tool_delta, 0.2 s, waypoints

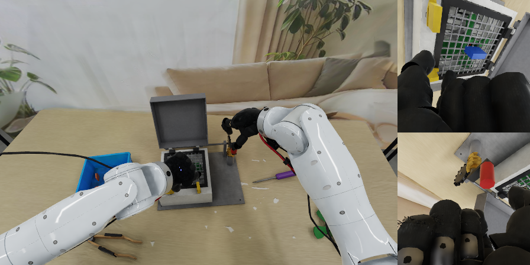R 86 526 453, -43 90 -7, 17 1 -99, 39, tips -23 -105 223, -16 -165 199, -1 -115 125, 6 -114 112, 16 -123 109. L -82 587 334, -2 100 1, 57 0 82, 25, tips -5 129 207, 4 158 192, 0 121 121, 2 119 99, 18 123 95. Camera 721, -4 74 68, 100 5 0

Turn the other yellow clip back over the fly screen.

R500500500500500500503t501500500i500500500r500500500 L509490499500499467503t501501500i500499499m500500500
